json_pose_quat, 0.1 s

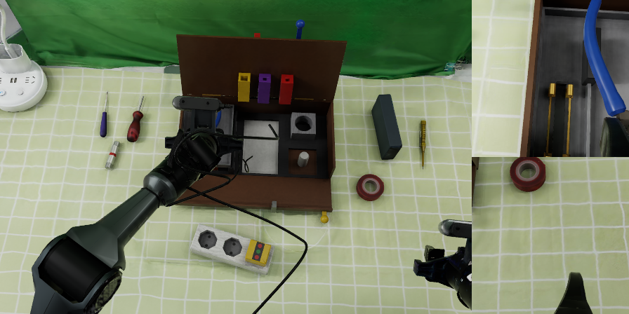R 249 -328 176, 57 1 -82, 1 -100 -1, 47. L 469 99 112, 56 0 -83, 2 -100 2, 19. Camera 11 9 1027, 42 3 -91, 7 -100 0
{"right": {"position": [0.249, -0.328, 0.176], "rotation": [0.005, -0.955, -0.004, -0.298], "gripper": 0.047}, "left": {"position": [0.469, 0.099, 0.112], "rotation": [0.004, 0.956, 0.013, 0.294], "gripper": 0.019}}

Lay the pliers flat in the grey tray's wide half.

{"right": {"position": [0.249, -0.329, 0.174], "rotation": [0.005, -0.956, -0.003, -0.294], "gripper": 0.048}, "left": {"position": [0.471, 0.092, 0.115], "rotation": [0.001, 0.954, 0.014, 0.300], "gripper": 0.005}}
